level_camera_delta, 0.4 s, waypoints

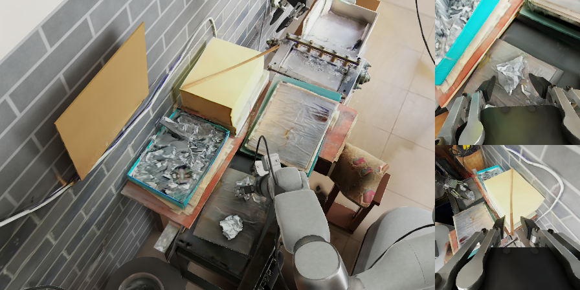R 184 1003 1029, -58 74 -33, -49 0 87, 35. L 93 1276 596, -30 89 34, 94 21 28, 71. Camera 1301, 0 86 51, 100 0 0

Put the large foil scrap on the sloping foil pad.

R500500500500500500501 L499435508508486499500
